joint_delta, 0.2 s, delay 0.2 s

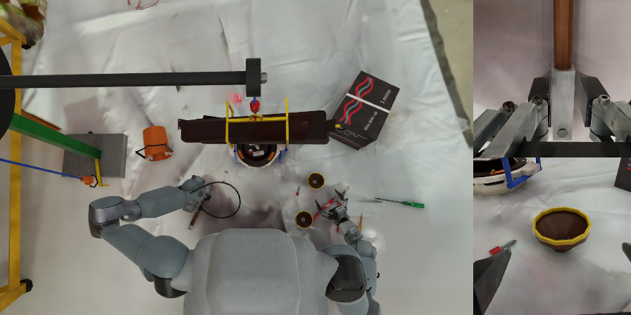R joints -96 71 41 63 15 39 -41, 244 -316 72, 83 41 -38, 45 -89 1, 101. L joints 28 -37 66 -93 88 -35 35, 238 250 22, 0 0 -100, 41 91 0, 20. Camera 127 -7 1591, 19 7 -98, 1 -100 -6

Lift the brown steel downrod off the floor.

L498513496481495499504480
